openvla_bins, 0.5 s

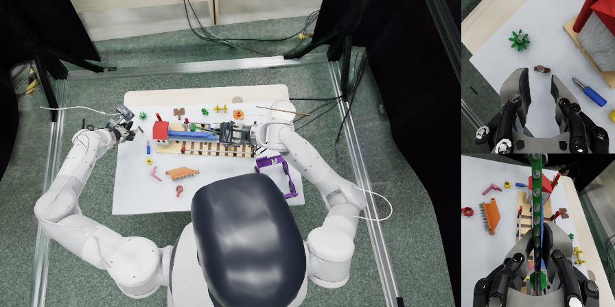R -55 -77 1097, -90 -7 42, 11 -99 5, 9. L -414 -109 1272, 38 -32 87, 78 61 -12, 26. Camera 1235, 0 -34 -94

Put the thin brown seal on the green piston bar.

128 128 128 128 128 128 0 129 128 133 128 128 128 54
